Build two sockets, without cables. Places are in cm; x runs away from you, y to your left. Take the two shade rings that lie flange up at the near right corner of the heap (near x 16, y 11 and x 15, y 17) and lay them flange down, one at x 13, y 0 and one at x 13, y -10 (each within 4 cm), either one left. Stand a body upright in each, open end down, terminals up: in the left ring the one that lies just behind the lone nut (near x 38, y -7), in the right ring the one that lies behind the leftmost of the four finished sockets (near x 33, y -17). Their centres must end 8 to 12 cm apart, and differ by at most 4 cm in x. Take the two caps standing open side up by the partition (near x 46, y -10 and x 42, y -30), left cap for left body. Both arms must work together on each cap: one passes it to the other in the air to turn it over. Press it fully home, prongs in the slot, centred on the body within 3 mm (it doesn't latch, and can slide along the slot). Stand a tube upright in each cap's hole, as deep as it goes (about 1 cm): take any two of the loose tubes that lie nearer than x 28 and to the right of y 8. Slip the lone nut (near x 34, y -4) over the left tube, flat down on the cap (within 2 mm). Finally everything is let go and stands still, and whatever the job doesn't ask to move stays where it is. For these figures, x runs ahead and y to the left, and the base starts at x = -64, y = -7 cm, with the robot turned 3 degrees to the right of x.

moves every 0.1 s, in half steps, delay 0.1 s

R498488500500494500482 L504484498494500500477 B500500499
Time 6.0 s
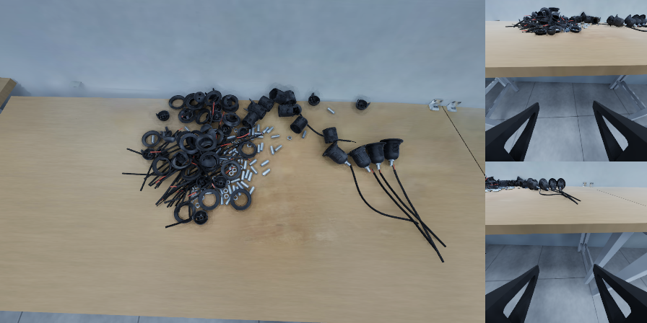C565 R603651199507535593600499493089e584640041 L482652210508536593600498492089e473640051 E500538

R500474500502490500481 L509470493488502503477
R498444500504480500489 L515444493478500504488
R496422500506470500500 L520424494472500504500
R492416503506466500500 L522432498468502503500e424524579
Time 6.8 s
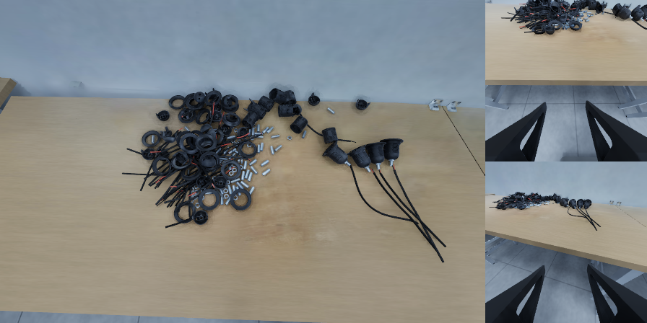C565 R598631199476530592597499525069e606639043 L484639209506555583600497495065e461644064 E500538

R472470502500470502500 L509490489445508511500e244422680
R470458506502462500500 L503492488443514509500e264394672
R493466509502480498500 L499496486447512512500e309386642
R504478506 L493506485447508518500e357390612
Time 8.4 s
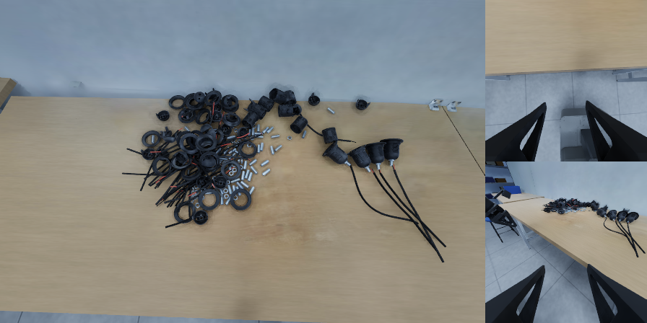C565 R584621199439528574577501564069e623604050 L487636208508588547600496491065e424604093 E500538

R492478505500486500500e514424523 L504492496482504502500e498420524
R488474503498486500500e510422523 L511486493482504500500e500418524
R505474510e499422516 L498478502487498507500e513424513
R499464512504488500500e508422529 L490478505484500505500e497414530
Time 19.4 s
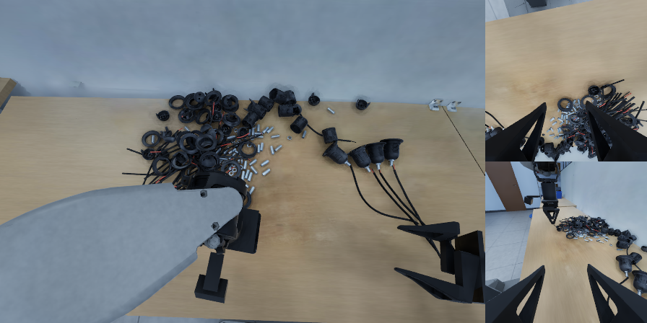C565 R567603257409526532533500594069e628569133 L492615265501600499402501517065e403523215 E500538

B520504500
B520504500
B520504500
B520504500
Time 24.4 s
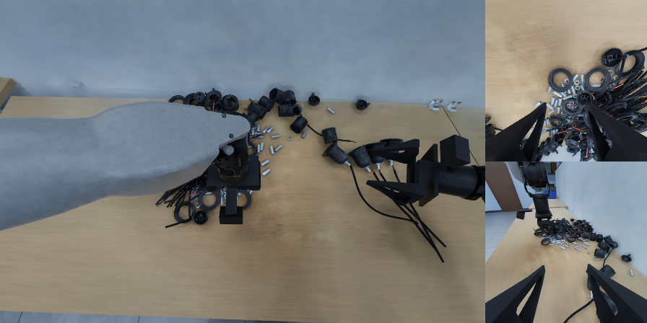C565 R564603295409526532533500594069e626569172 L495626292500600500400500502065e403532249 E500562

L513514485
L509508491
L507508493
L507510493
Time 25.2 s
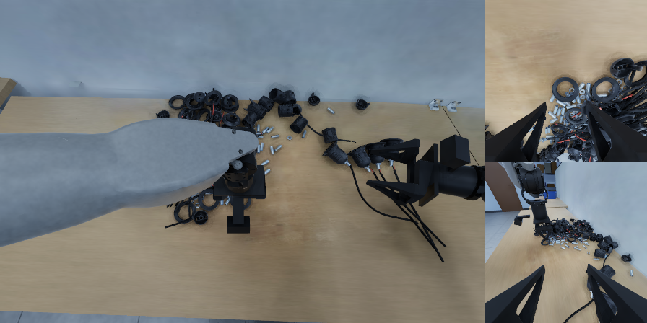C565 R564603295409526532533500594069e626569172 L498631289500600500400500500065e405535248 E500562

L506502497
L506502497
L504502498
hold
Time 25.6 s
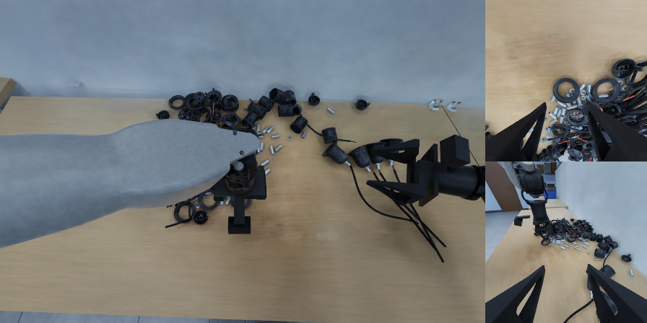C565 R564603295409526532533500594069e626569172 L498631289500600500400500500065e406536248 E500562

hold
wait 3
L502500498504502502500
L500504498506506503500
L501510492515514509500
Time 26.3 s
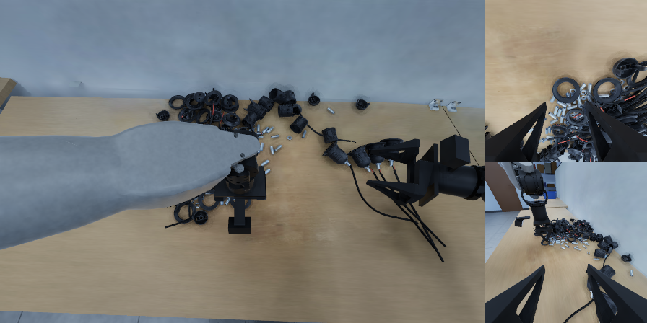C565 R564603295409526532533500594069e626569172 L498632290500600502400500500065e406536248 E500562

L503514492521520514500
L507518487519518512500
L509518491513512509500e512528479
L504510498508506505500e508526475
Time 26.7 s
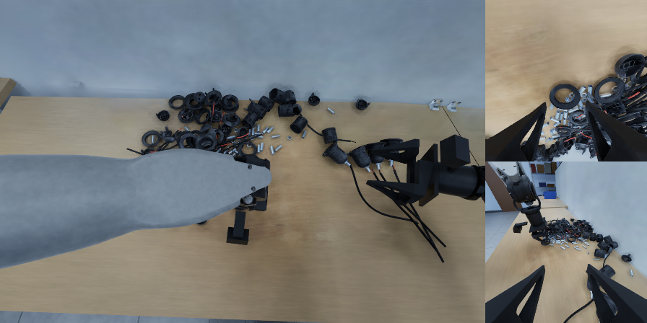C565 R564603295409526532533500594069e626569172 L498636288492598516401490512065e408538248 E500562

L501514494
L497518490
L496512502
L500510504
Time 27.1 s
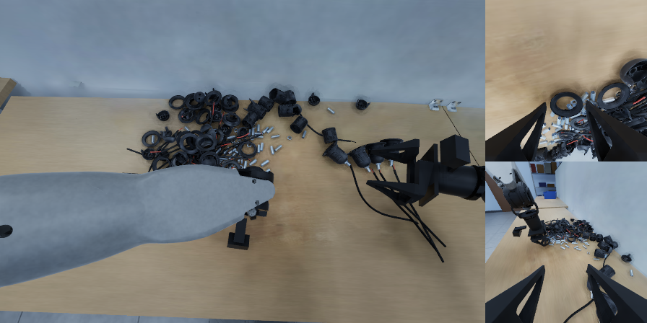C565 R564603295409526532533500594069e626569172 L498639287490598518402488513065e409542245 E500562

L500508504e503510490
L501506506e503510488
L500506498
L500502496
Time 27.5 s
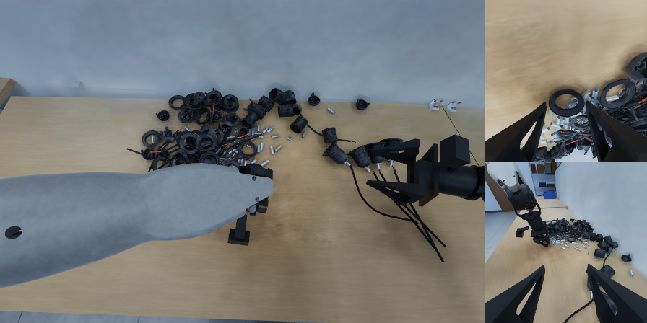C565 R564603295409526532533500594069e626569172 L498640289491598519401488513065e410543244 E500562

hold
hold
hold
hold
L500498500500502500479
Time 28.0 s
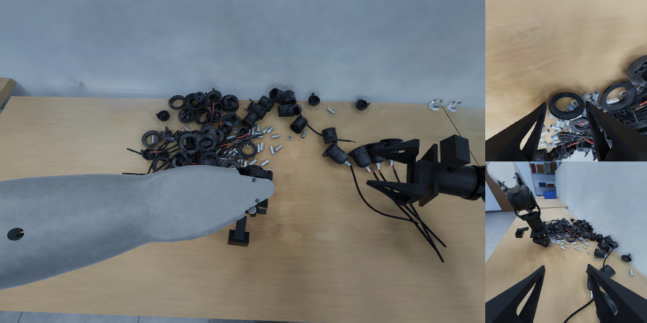C565 R564603295409526532533500594069e626569172 L498641289491598519402488513065e410544244 E500562

L500498500500502500479
L498498500500500500490
L498498500500500500490
L498498500500500500490
R494500501500494504500 L500488500
R488502499499490506500 L500478500
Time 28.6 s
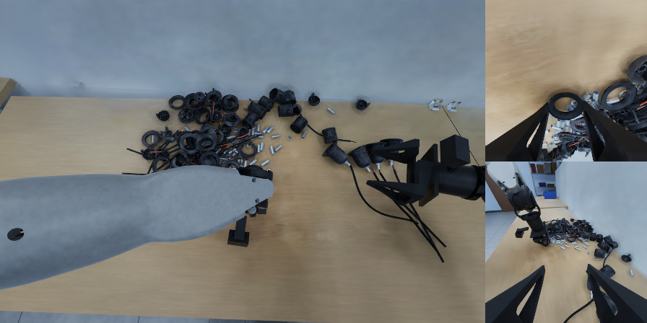C565 R564603295409526531532500595069e626570172 L498641289491598519402488514055e410544244 E500562

R478506506497482510500 L504464500499500494490
R464506505497472514500 L506452501499498490490
R459510512498468518500 L511456507498496478490
R459508516498468518500 L519466508497496468490
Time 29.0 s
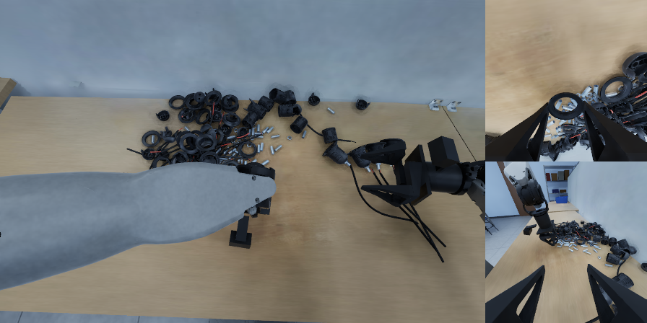C565 R560606293403519515517505598069e624571180 L501635288497598519401494515055e407542243 E500562

R459508518498468518500 L518478504495494464490
R457508516498468518500 L518482502495494464490
R455506516497470516500 L520484500495494462490
R453504514499472516500e475492584 L522484498493494462490
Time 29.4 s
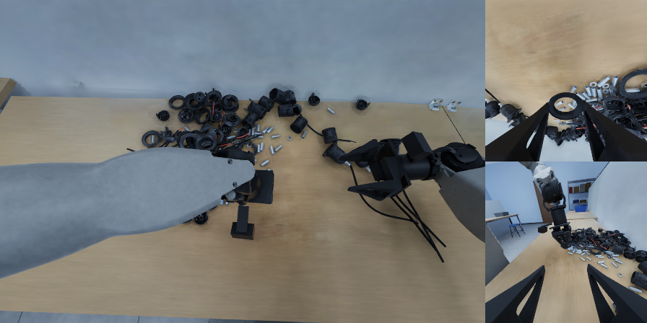C565 R552610294401507491492509599069e618573196 L507629291523596517403521513055e402538240 E500562

R455500510499484512500e493488559 L522484498493492464490
R467498509500492504500 L522482504495492462490e483500471
R482496506 L522482502495494462490
R484496499 L518490497493494464490
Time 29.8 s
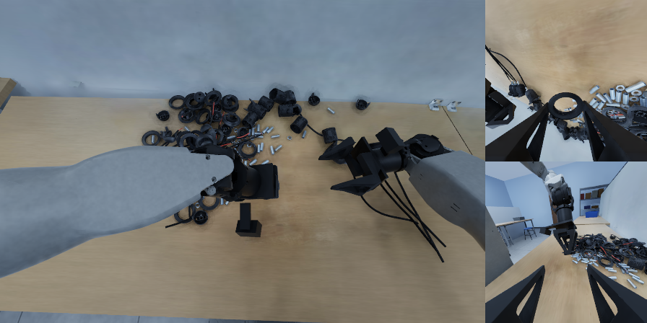C565 R544610295402500480480508598069e615572206 L514624292549586516413548508055e398537236 E500562

R488498499e521488508 L520492494491494465490
R492498499e529484510 L522488500493494462490
R504498498 L523484506495494462490
R515492511 L522484504495494464490
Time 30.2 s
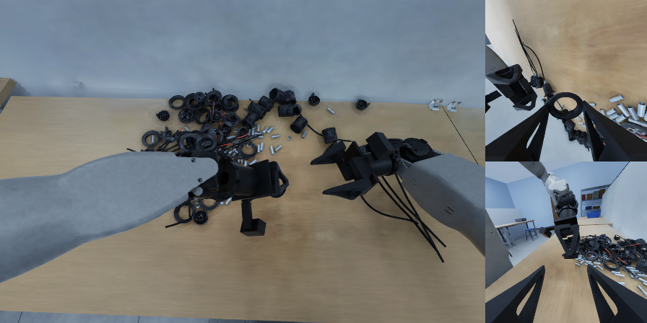C565 R540611293402499478478510597069e616571207 L520621291568572514427568505055e397538232 E500562

R507494507 L522486502493494464490
Re519488510 L526486502493494462490
Re525486510 L526486504493494462490
R506498501 L532484501493496460490
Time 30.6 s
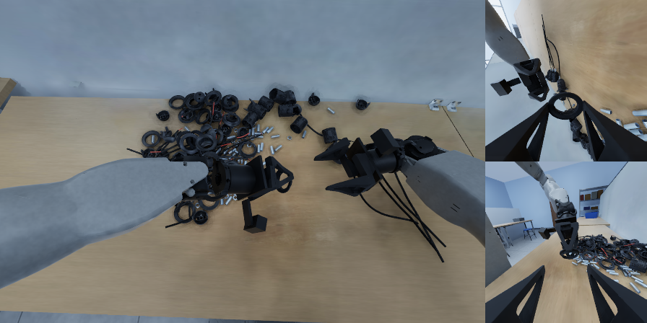C565 R541611294402499479479509597069e618570208 L524617293586549516450587500055e398541229 E500562

R511496507 L532482501493496460490
L530484503495494462490e529536482
R494502495 L520492502496496478490e521526484
R496500496e521486510 L518498497495498482490
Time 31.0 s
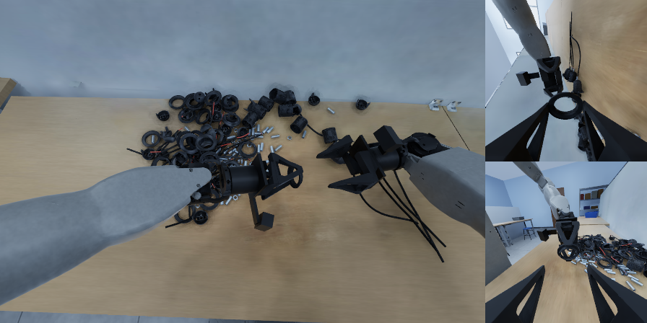C565 R543610296402500480480508598069e620569209 L529613294595527517474596497055e401546228 E500562

Re525484512 L518494495494498478490
R508498501 L516492503496496478490
R507492509 L514494501497498484490
R498498500 L514492501497498486490
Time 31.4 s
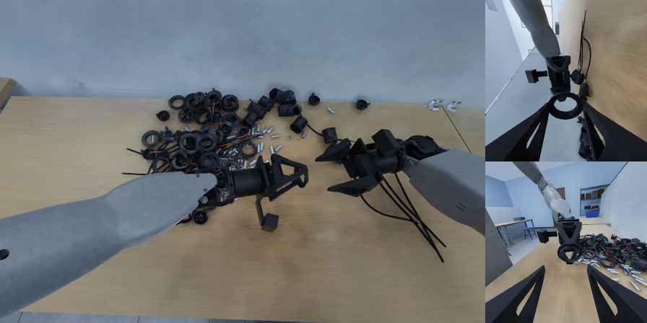C565 R542611294402500479479509597069e623567210 L532612294597514518487599494055e405550226 E500562

R494502495 L512490505497498484490
R496500496e517488507 L514490505497496482490
Re519486508 L512494501497498488490
R506498501 L508496499497498492490
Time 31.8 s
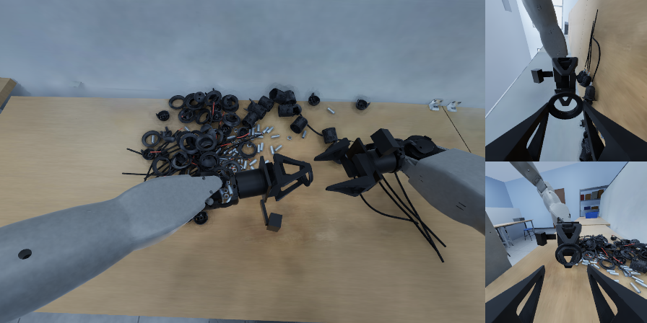C565 R541611294402499479479509597069e624567211 L535610294598503519498600493055e408553226 E500562

R505492508 L502494502498498494490
R498498500 L500496504
R496502496 L500498504
R498500496 L500496504
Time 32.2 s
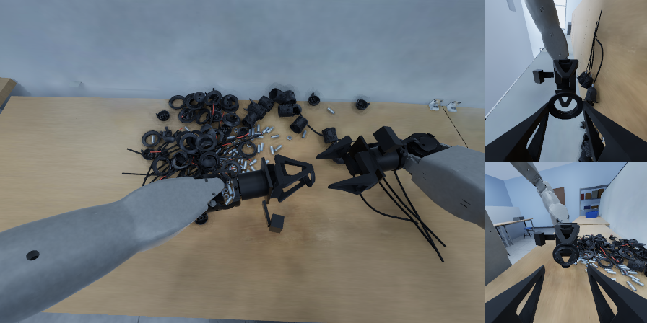C565 R542610295402500480480508598069e625566212 L536610294598500519501600492055e409554226 E500562

L500496502
L500496502
L500496502
hold
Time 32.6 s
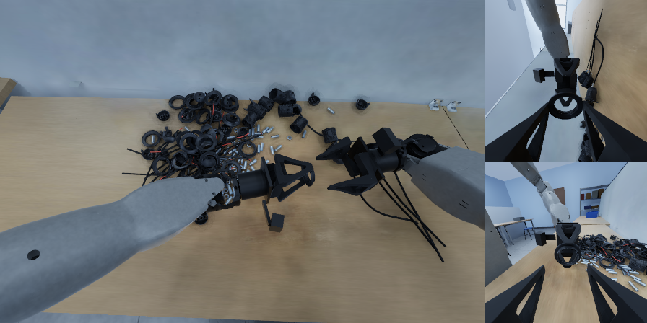C565 R542610295402500480480509598069e625566212 L536610295598500519501600492055e409554226 E500562

hold
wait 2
R490498499
R480498498500500498500
R463498495502500496500
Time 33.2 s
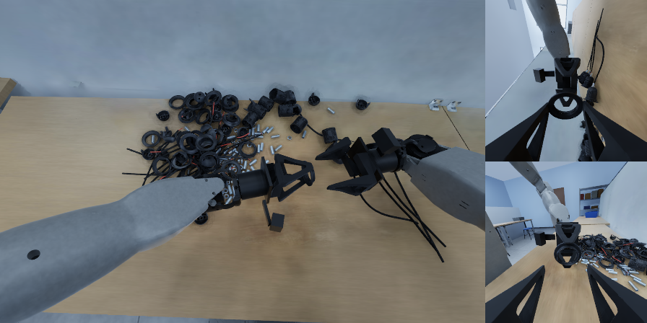C565 R542611295402500480480509598069e625566212 L536610295598500519502600492055e410554226 E500562

R453498492501500494500
R455496492
R459496491
R475500494
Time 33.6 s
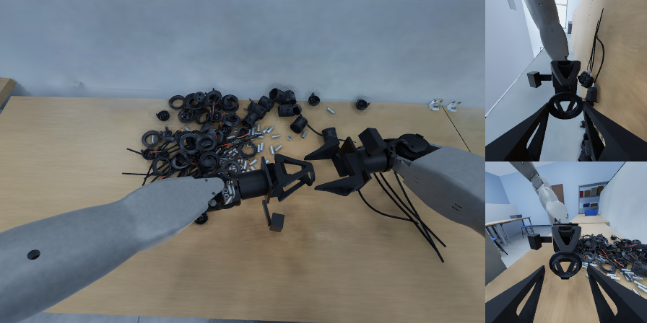C565 R536610295402503481481508598069e624566211 L536610295598500519502600492055e410554226 E500562

R486500495
R494500497
R496498498
R496498498500498500475
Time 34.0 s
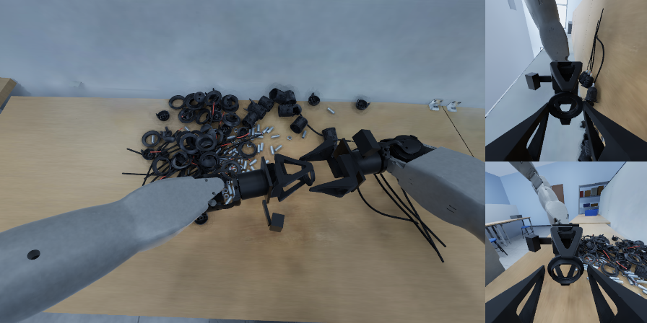C565 R533610294402503481481508598069e623567211 L536610295598500519502600492055e410554226 E500562

R496500498500498500475
R496498500500500500486
R496498498500500500490
R498498498500500500490
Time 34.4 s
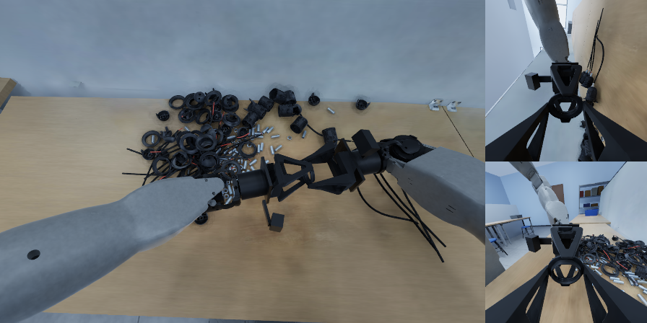C565 R532610294402503481481508598055e623567211 L536610295598500520502600492055e410554226 E500562

R500498498500500500490
L500498500500500500514
L500498500500500500512
L500498500500500500509
hold
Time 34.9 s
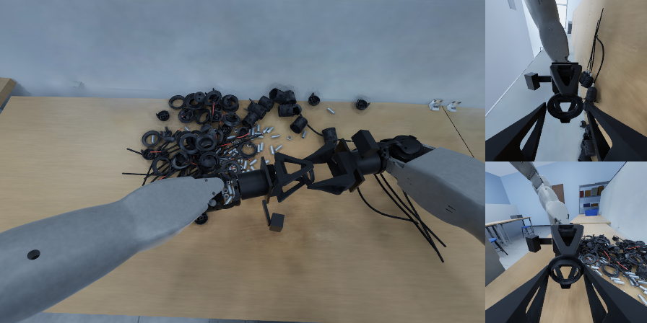C565 R532610294402503481481508598055e623567211 L536610295598500520502600492065e409554226 E500562

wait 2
R504498502 L490498499
R508498503 L480498496
R516500503501500494490 L457502494500502506500
R520504500503498490490 L439506489501502512500
R522512496506498477490 L429512494500502526500
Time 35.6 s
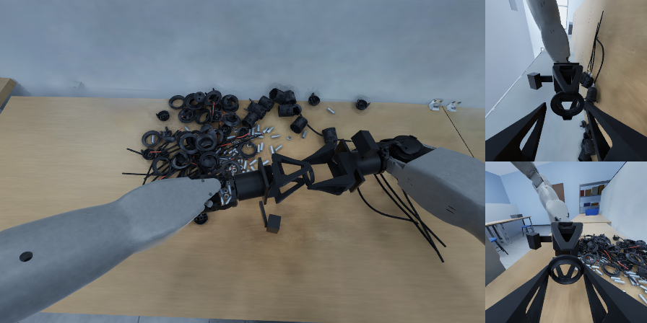C565 R533611293402504480481508598055e624566211 L532609294598500519501600492065e407552225 E500562

R520516494509498467490 L433516496499504536500
R517512491511496463490 L442510497499506538500
R517512493511496463490 L446506502499506538500
R515514491511496463490 L446506504499504538500
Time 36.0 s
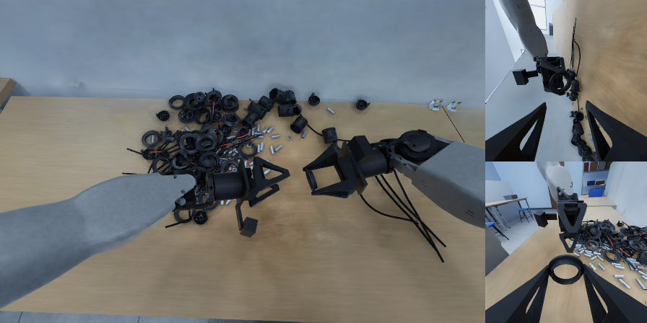C565 R535615291406528479480507598055e630563211 L521614292596525516476597490065e398544224 E500562

R515516489511496463490 L446508502499504538500
R515514491513496463490 L446508501499506538500
R515514493513498463490 L446508501499506538500
R515512493511498463490 L446506503499506538500
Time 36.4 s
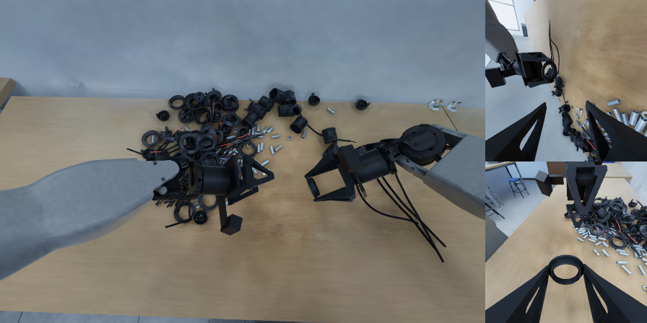C565 R538620289418553480479505598055e636559211 L511617292585551512450586490065e391536225 E500562

R513514491511496463490 L446506501499506538500
R513514491511496463490 L448506500499506538500e486478499
R513512493511496463490 L450506500499504538500e490482501
R514512495513496463490 L452506502499504538500
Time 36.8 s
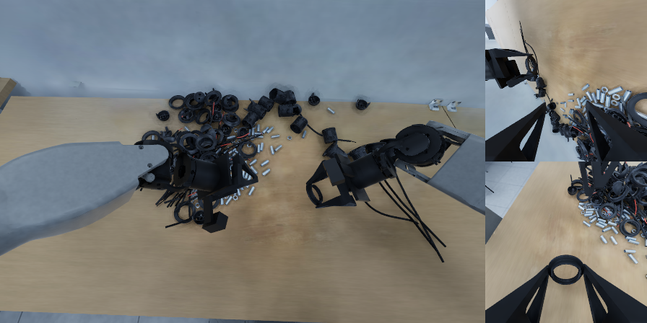C565 R540625286436575483478504597055e640556213 L501620292568573508428569492065e388531226 E500562

R512512495513498463490 L449512494497506538500
R512510495511498463490 L450510498497506538500
R512512495511496463490 L450504504499506538500
R510510497513496463490 L452504504499506538500
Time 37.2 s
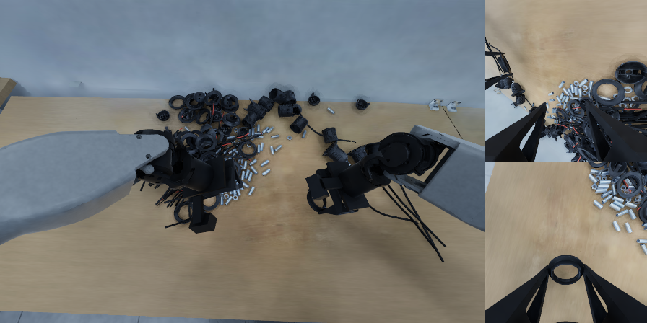C565 R543629283460591488477502597055e640555216 L490623291545589504411545494065e388529228 E500562

R506508498513496465490 L454506502499506536500
R501508494511496465490 L454508500499506536500
R504510496511496465490e476504526 L456508500499506538500
R500500502508498479490e481506512 L480502502500504522500
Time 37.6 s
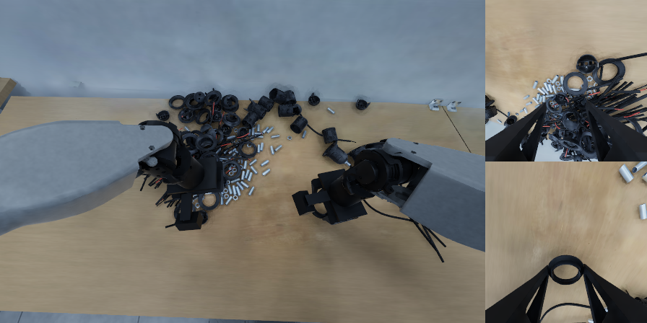C565 R546633281487599495474502597055e638554221 L478626291518598502402518497065e388528230 E500562

R494506502505500488490 L490504501499504516500
R500520496505500484490 L480510498498504522500
R502518496503498488490 L486508497499502516500e510514501
R496514500 L504508496e510514497
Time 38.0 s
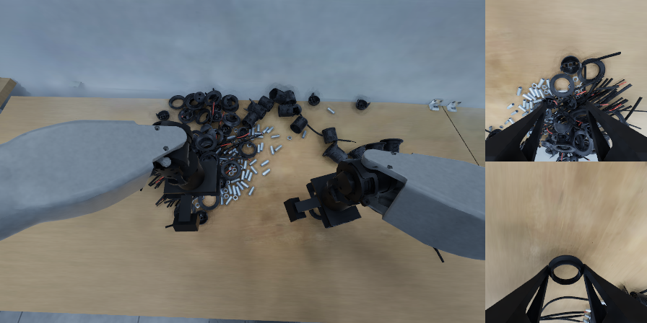C565 R546635281498600499474500596055e635555223 L474627290504600501400504499065e390530233 E500562

R500512506e487514485 L504512496500500502500
R502516506e486516481 L501516488
R498520496 L505514490500502504500
R497518486 L502508496
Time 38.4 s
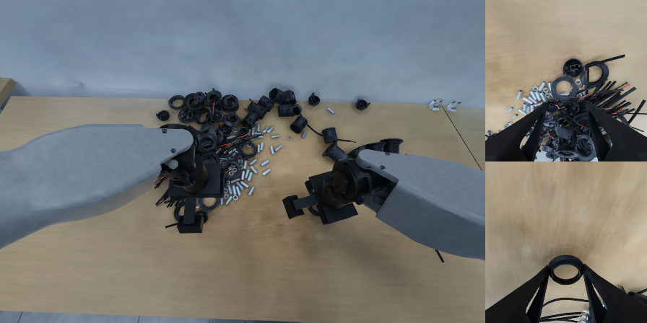C565 R546638282500600501474499596055e633557222 L476629289502600499400502499065e392532233 E500562

R497510492 L502510498
R498508500 L502512498
R498506502e489512487 L502510498
R498502502500500500514e489512485 L502506498
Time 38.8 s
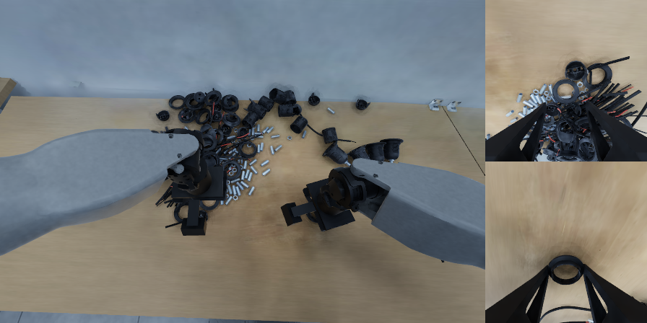C565 R546641280500600500473500596055e632558220 L477631288502600500400502500065e393533233 E500562

R498502494500500500514
R497504490498500500511 L496502502
R500500496 L496502500
L496500500
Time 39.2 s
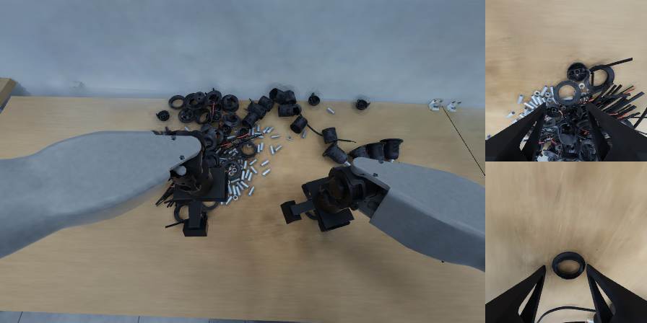C565 R546641281499600500473500596066e631560219 L478631288501600500400501500065e394534233 E500562

hold
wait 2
R502482500 L498500500502494500500
R506468498 L500502500506490500500
R512450499 L498506498510482501500
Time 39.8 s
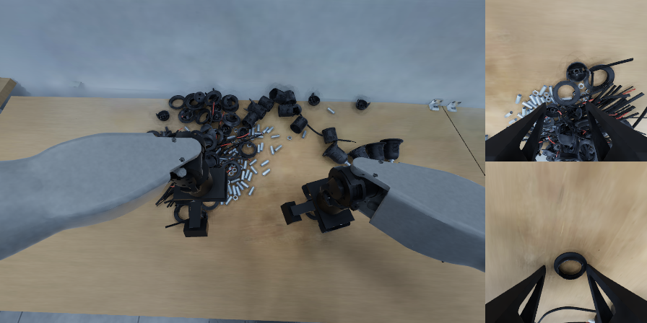C565 R546640280499600499473501596066e631559219 L477632288501600501400501497065e394534232 E500562

R516444505 L498506496510480501500
R519450508e517490493 L500504496510482499500
R513470507e505502486 L500502498506490500500
R506486500 L498504498508482499500
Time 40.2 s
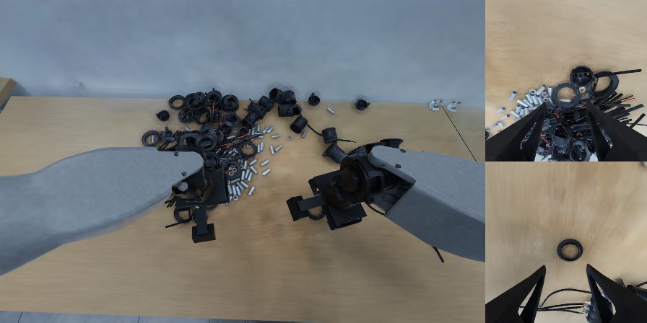C565 R548630282499600500474500597066e635557219 L477634288500600508401501485065e393536230 E500562

R503496484 L500506500516470501500
R503496492 L500514496516472501500
R504496500 L499520492510478499500
R504498500e493508487 L501512494504488498500
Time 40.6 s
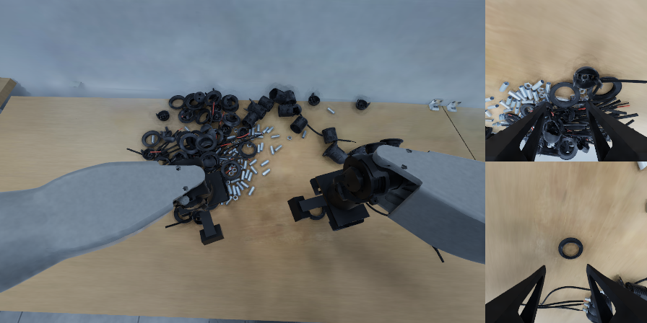C565 R548629280500600499473501596066e635558218 L476636288497598518405503468065e393537227 E500562

R504498500e493510483 L504510500
L500510506
R495502492 L501512508
L502510506502498500500
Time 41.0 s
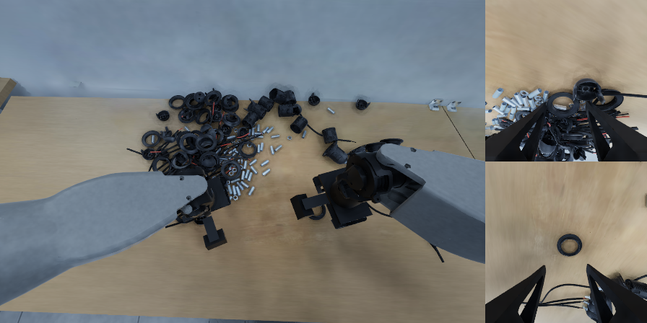C565 R549629281500600500474500597066e635558216 L476639287497598518407504464065e394539226 E500562

R500496504 L500510506
R502496504 L500508506
Re491508489 L502504504
Re493508489
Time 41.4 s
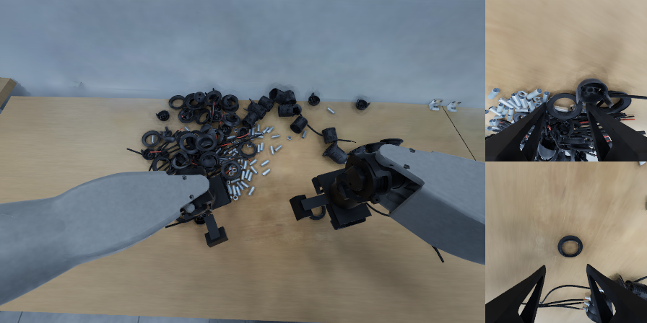C565 R549629280500600500474500596066e634559216 L477641288497598519407504464065e395540226 E500562

R498500496
hold
R502496506
R502496504
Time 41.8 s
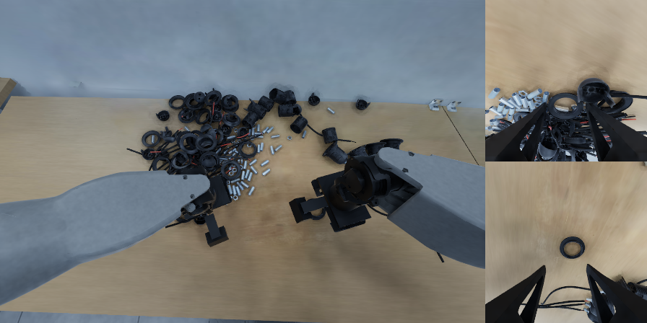C565 R549630279500600499473501596066e633560215 L477641289497598520407504464065e395540226 E500562

R502496502
hold
hold
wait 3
L498498498500500500479
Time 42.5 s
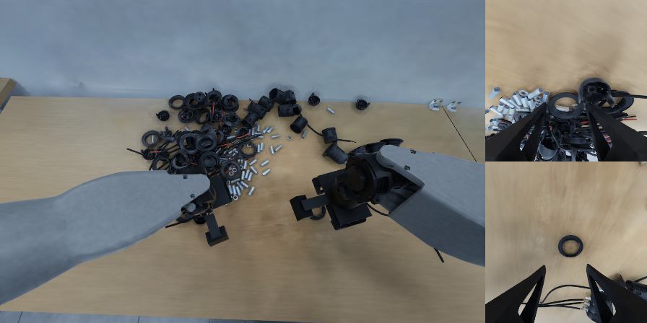C565 R549629280500600499474501596066e633560215 L477641289497598520407504464065e395540226 E500562

L498498498500500500479
L498500498500500500490
L498500498500500500491
L498500498500500502491
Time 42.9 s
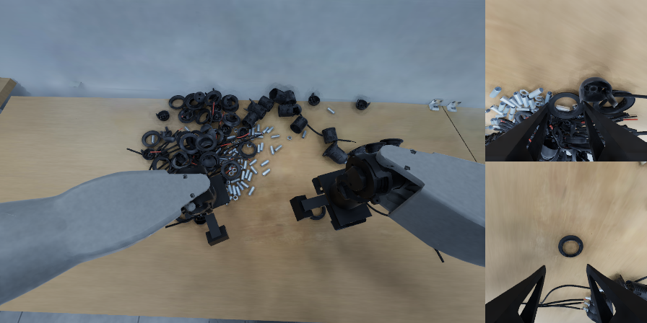C565 R549629280500600499474501596066e633560214 L477641289498598520407505464055e395540226 E500562

L498498498500500502491
R498498502498500504500 L498490498
R498496504497500510500 L500480498
R499490506494502523500 L508462499500502494490
R501488508491502531500 L518446504501502488490
R509490507489504533500 L529448510504504478490
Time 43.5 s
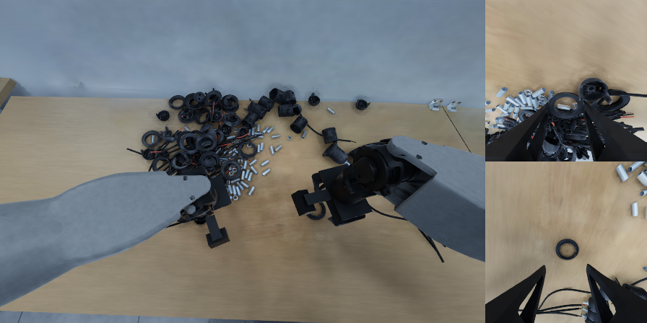C565 R547628282491600498473500596066e633560213 L478639288498598520407505465055e395540226 E500562

R507492507489504535500 L543458512505504467490
R504492506487504537500 L551468508505504461490
R506492505487504537500 L550474504505504461490
R505492508487504537500 L550476502503506462490
